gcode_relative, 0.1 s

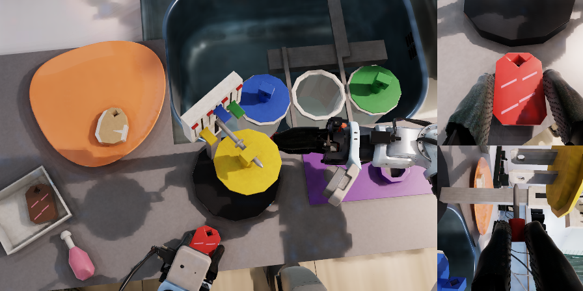R 317 -96 144, 36 93 -9, 4 8 100, 13. L 206 59 34, 62 -53 -57, -66 -76 -1, 42. Camera 163 45 803, 25 -7 -97, -28 -96 0

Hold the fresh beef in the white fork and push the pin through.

T1 G91 G1 X0.0 Y0.0 Z0.0 A0.0 B0.0 C0.0 S3.2
T2 G91 G1 X3.0 Y2.5 Z0.2 A0.1 B-0.1 C-2.5 S30.9
